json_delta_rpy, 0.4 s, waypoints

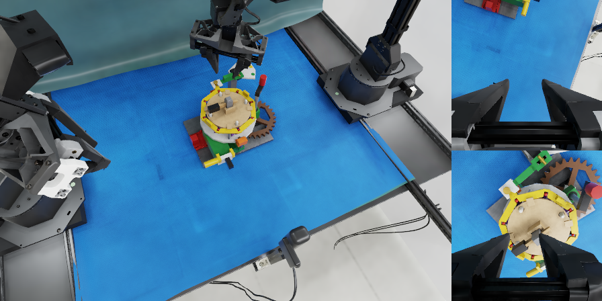R 66 -42 215, 12 0 -99, -59 -80 -7, 34. L -114 234 324, 4 -48 -88, -94 -32 12, 37. Camera -331 135 646, 42 -20 -89, -39 -92 2

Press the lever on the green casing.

{"right": {"position": {"x": 39.6, "y": -37.4, "z": -5.2}, "rotation": {"roll": 3.1, "pitch": 6.4, "yaw": -13.0}, "grip": 0.48}, "left": {"position": {"x": -15.9, "y": 16.4, "z": 22.4}, "rotation": {"roll": 0.1, "pitch": 15.0, "yaw": -1.2}, "grip": 0.59}}
